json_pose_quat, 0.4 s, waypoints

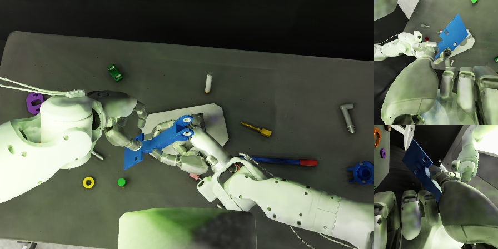R 375 69 224, -3 100 -4, -97 -2 23, 24, tips -49 -75 198, -48 -107 197, -29 -73 101, -9 -77 96, 10 -85 87. L 388 105 263, -27 -25 -93, 96 -1 -28, 36, tips -47 74 197, -46 118 196, -23 80 98, -2 81 92, 15 86 84. Camera 175 2 1053, 28 0 -96, 0 -100 0
{"right": {"position": [0.375, 0.069, 0.224], "rotation": [0.423, -0.455, 0.560, 0.549], "gripper": 0.024, "thumb": [-0.049, -0.075, 0.198], "index": [-0.048, -0.107, 0.197], "middle": [-0.029, -0.073, 0.101], "ring": [-0.009, -0.077, 0.096], "little": [0.010, -0.085, 0.087]}, "left": {"position": [0.388, 0.105, 0.263], "rotation": [0.012, -0.684, -0.705, 0.188], "gripper": 0.036, "thumb": [-0.047, 0.074, 0.197], "index": [-0.046, 0.118, 0.196], "middle": [-0.023, 0.080, 0.098], "ring": [-0.002, 0.081, 0.092], "little": [0.015, 0.086, 0.084]}}

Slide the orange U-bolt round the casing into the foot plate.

{"right": {"position": [0.408, -0.068, 0.231], "rotation": [0.371, -0.596, 0.556, 0.446], "gripper": 0.000}, "left": {"position": [0.391, 0.117, 0.270], "rotation": [0.010, -0.684, -0.705, 0.187], "gripper": 0.038, "thumb": [-0.046, 0.075, 0.196], "index": [-0.046, 0.117, 0.196]}}
